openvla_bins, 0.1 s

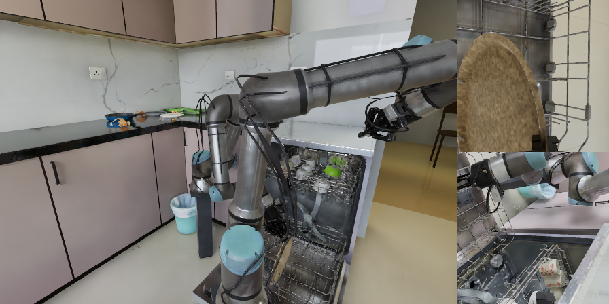R 470 -60 764, -32 40 86, -27 -91 32, 0. L 246 387 954, 46 88 -7, 67 -40 -63, 7. Camera 1115, 0 -95 -30

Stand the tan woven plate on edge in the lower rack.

128 128 128 128 128 128 0 128 129 128 128 128 128 0
